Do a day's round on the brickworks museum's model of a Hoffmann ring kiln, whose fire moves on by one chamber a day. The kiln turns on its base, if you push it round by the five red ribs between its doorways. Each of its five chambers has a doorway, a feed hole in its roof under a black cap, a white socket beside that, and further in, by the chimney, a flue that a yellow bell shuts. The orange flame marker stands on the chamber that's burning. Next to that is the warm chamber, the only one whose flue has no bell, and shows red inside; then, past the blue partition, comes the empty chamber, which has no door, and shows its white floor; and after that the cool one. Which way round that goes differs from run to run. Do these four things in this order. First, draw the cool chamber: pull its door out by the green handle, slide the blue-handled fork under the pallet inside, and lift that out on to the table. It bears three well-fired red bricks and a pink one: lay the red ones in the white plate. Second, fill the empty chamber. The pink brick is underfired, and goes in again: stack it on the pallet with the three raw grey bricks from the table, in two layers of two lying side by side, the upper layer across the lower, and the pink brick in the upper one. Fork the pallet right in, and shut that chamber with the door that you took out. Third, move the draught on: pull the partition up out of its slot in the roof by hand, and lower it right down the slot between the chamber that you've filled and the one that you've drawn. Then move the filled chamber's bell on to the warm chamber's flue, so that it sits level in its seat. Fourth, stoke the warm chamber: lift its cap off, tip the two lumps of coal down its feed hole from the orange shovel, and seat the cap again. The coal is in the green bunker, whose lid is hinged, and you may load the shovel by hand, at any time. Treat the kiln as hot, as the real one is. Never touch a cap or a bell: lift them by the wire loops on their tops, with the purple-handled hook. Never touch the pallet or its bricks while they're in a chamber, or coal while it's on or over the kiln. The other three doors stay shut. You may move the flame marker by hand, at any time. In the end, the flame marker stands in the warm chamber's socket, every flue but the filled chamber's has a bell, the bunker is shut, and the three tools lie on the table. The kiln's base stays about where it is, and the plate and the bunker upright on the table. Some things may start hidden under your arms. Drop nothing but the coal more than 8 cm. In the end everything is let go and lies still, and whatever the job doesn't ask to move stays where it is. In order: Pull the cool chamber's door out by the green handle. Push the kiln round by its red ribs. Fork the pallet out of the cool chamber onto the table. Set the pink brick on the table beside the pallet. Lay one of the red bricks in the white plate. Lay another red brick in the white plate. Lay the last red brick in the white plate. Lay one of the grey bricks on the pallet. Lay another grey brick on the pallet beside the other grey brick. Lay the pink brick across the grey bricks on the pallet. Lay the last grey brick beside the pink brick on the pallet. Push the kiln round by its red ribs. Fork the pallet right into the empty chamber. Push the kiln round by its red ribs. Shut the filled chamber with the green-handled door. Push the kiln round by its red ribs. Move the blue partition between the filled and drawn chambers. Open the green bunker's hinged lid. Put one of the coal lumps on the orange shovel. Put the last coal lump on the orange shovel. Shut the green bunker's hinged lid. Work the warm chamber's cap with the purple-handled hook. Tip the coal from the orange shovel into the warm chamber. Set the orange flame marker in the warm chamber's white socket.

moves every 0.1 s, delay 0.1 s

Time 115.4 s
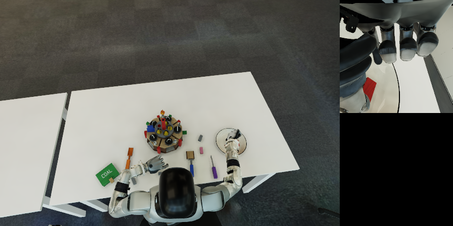C556 R594767377565576501501500400051e567729307 L483762335527595514593471524049e435739283

R502498499 L502506496502505505500
R502499499 L502506496503505505500
L502506496503505505500
L502503498502503503500
hold
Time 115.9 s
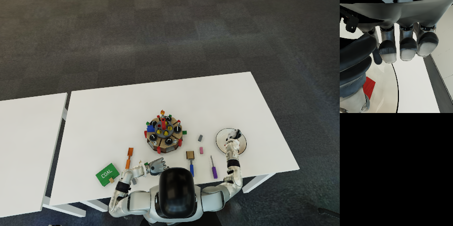C556 R594767376565576500500500400051e568729307 L483764333520597516596478516049e435739284

hold
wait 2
L499506497501505505500
L498513493503510510500
L496519490504513514500
L496520491504512514500
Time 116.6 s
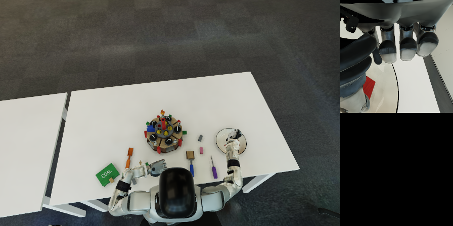C556 R594767376565576500500500400051e568729307 L483768332512598517599486506049e434739285

L497515494502509510500
L499513497501506506500
L499512499501504504500
L499513500501502504500
L499511501501501503500
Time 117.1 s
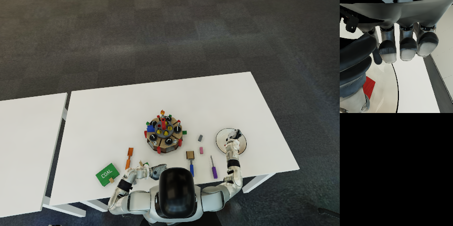C556 R594767376565576500500501400051e568729307 L482773330503598519600498496049e434738286

L500507502e496496504
L500507502e495494505
L501507501
L502506500
L499505502
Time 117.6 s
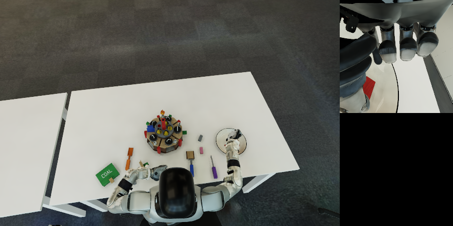C556 R594767376565576501500501400051e568729307 L482776330502598519600499495049e433737287

L499505502
L499504502
L500502502e497496504
L500501501500500500460e496496504
L500500500499500499460
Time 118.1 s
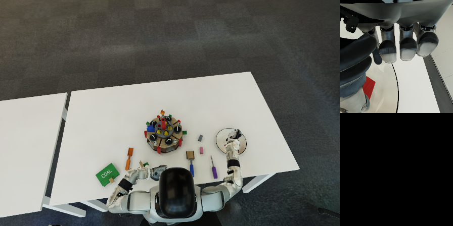C556 R594767376565576501500501400051e568729307 L482777331501598520600500494038e433737288

L501500500499499499465
L500500501499499499465
L500500501500499500465
hold
hold
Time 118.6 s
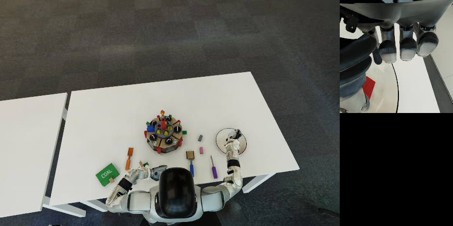C556 R594767376565576501500501400051e568729307 L482778331502598519600499495038e432736288

hold
hold
L500489500
L500478500
L513475506500500499490
L525478513
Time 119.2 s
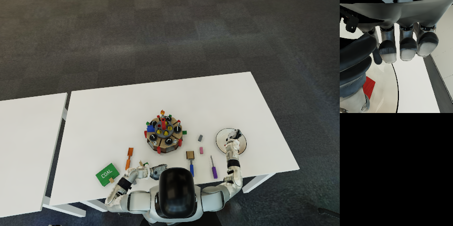C556 R594767376565576501500501400051e568729307 L483773332501598520600500496038e433736290

L528484513499499499490
L527493512497499501490
L529497515498498501490
L532498517
L531500518
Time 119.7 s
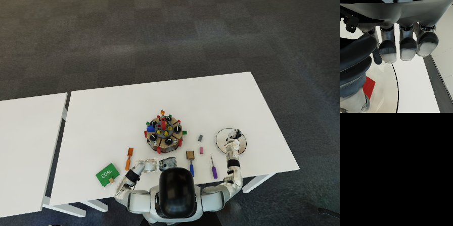C556 R594767376565576501500501400051e568729307 L497767340502598520600498498038e442739301

L533500518
L532502519499498502490
L531504520499498502490
L530504520
L526505518
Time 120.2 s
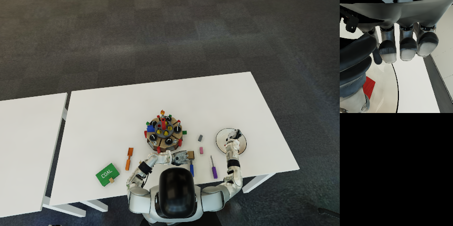C556 R594767376565576501500501400051e568729307 L513767349502598518600498499038e455739311

L521504514
L516505512501499501490
L513506510
L512505509502499501490
L510504508
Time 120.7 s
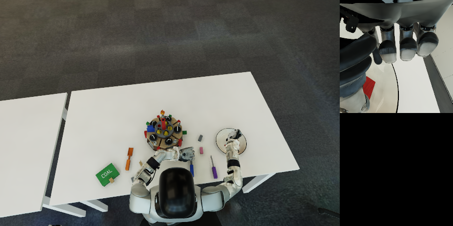C556 R594767376565576501500501400051e568729307 L519769353501598517600499501038e462737315

L509502507
L509501506
L508501506502500500490
L509501506
L508500505
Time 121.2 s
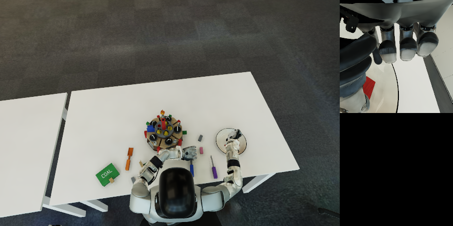C556 R594767376565576501500501400051e568729307 L522771355501598518600499502038e465736317

L506499504
L503498502
L502497502
L503496501
L503496501
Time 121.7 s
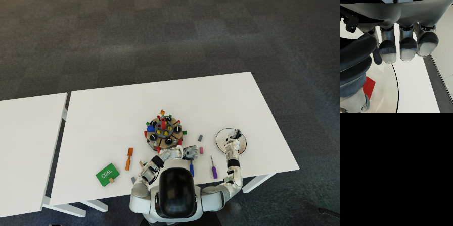C556 R594767376565576501500501400051e568729307 L523771355500598518600499503038e466736317

L502497501
L502498501
L501498500
hold
hold
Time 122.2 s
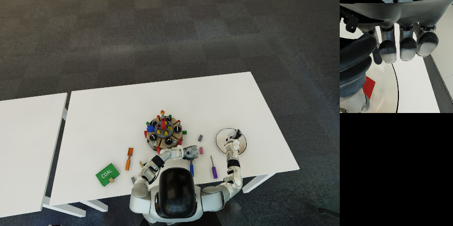C556 R594767376565576501500501400051e568729307 L524771356501598520600499501038e466735317

hold
hold
R489491503501505506500 L499505501
R477482505503510512500 L499509501
R465481508504511514500 L499510502
R459484510504510513500 L500508501
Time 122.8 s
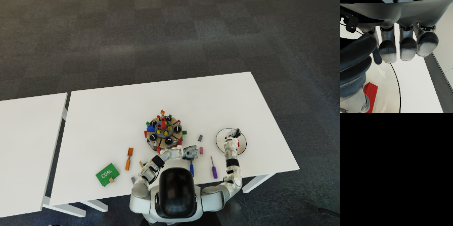C556 R588763377557582496491501400051e566730308 L524772356501598520600499501038e466736317

R460488510504509511500 L500506500500499500490
R460492510503508510500 L500504500
R460494509503508509500 L500503500e497497503
R460495509503508507500 L500502499e497496504
R474496506502505503500 L501501498
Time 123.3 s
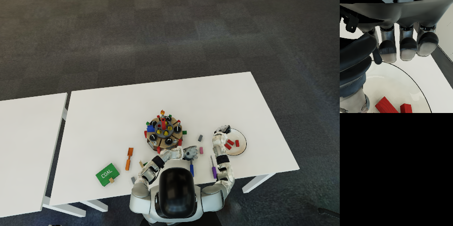C556 R570760381542590493478502403051e559732313 L523773356500598521600500502038e466735317

R473500507502504503500 L501501498499499500519
R469502508502505505500 L500501500499499500519
R460503510502507507500 L499501500499499500514
R476501506502505503500
R490500503
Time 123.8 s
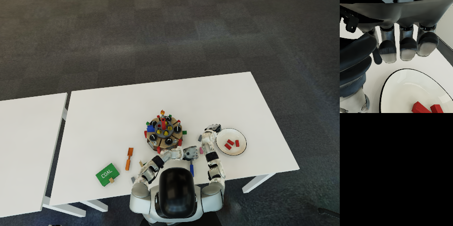C556 R557761384533594492469502405051e551734317 L524774356500598519600499503050e466735318

R498499501
R497499501
R496499501
R496499501 L500488500
R497499501 L500478498
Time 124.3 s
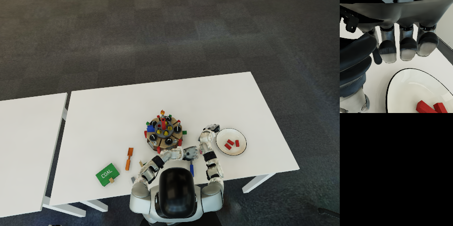C556 R557761384534594492469503405051e550734318 L523772356499598519600500503050e463735317

R497499501 L490474490
R498498501 L479477484
R499499501 L478482483
L476487482
L471492482
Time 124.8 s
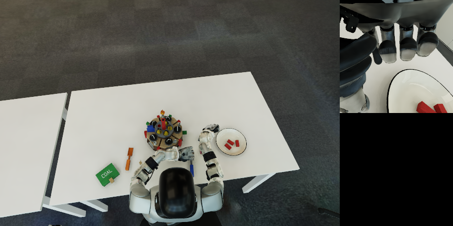C556 R556761384534594492469503405051e549734318 L515766350499598519600500503050e456737314

L468496482
L478495486
L483495488
L483496490
L482498490
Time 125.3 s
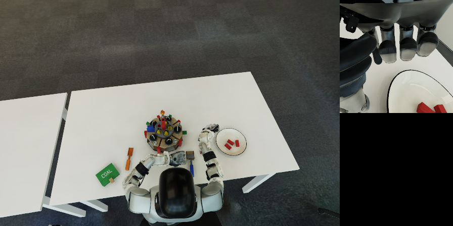C556 R556761384534594493470504405051e549734318 L504765344499598519600500503050e447738308

Re503496502 L487497491
Re503496502 L490498493
L491499495
R499502499 L492499495
L492499495
